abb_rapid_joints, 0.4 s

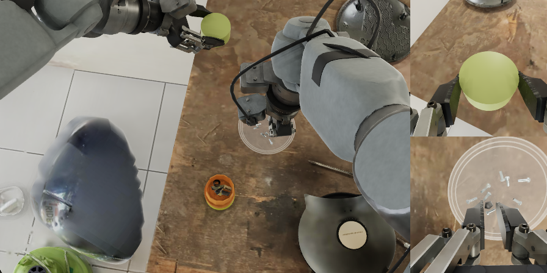R joints -138 -67 58 67 50 -5 -48, 558 -245 14, 0 0 -100, 98 20 0, 17. L joints -8 -77 51 -46 -52 20 36, 708 -114 106, 31 -70 -64, -92 -40 0, 55. Camera 202 -161 960, 33 4 -94, 13 -99 0
T_ROB_R: MoveAbsJ [-138.1,-66.7,58.2,67.1,50.0,-5.4,-48.2], vmax, fine, tool0;
T_ROB_R: g_MoveTo 16.9;
T_ROB_L: MoveAbsJ [-8.3,-77.2,51.5,-45.6,-51.5,20.3,35.9], vmax, fine, tool0;
T_ROB_L: g_MoveTo 54.8;

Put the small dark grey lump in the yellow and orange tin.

T_ROB_R: MoveAbsJ [-138.1,-66.7,58.2,67.3,50.1,-5.5,-48.0], vmax, fine, tool0;
T_ROB_R: g_MoveTo 1.3;
T_ROB_L: g_MoveTo 43.3;
